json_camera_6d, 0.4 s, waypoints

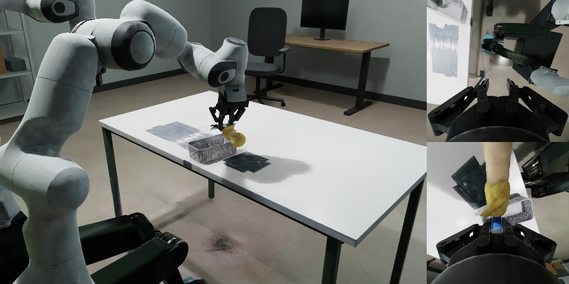R 44 -60 1369, -8 78 62, -97 8 -23, 24. L -420 -204 1293, 2 92 39, -58 33 -75, 45. Camera 608, -1 -92 -39
{"right": {"position": [0.044, -0.060, 1.369], "rotation": [0.233, 0.622, -0.748, -0.969, 0.081, -0.234], "gripper": 0.024}, "left": {"position": [-0.420, -0.204, 1.293], "rotation": [0.816, 0.214, -0.537, -0.578, 0.329, -0.747], "gripper": 0.045}}

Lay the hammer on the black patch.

{"right": {"position": [0.074, -0.066, 1.365], "rotation": [0.068, 0.640, -0.765, -0.998, 0.035, -0.059], "gripper": 0.000}, "left": {"position": [-0.357, -0.193, 1.316], "rotation": [0.911, 0.135, -0.389, -0.411, 0.336, -0.847], "gripper": 0.045}}
